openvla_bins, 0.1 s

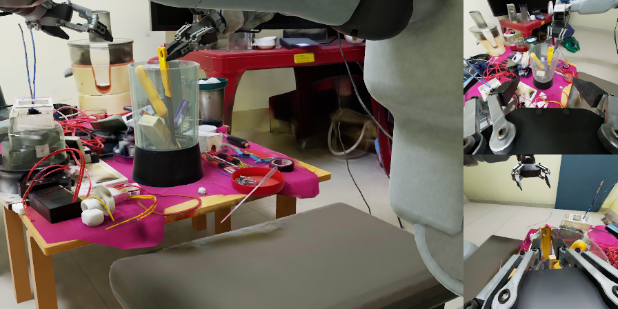R -134 -201 1102, -65 58 -49, -71 -24 66, 21. L -251 -204 948, 42 22 88, 88 14 -45, 101. Camera 398, 0 -96 -29

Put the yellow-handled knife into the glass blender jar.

128 131 130 127 128 128 0 128 128 128 128 128 128 254
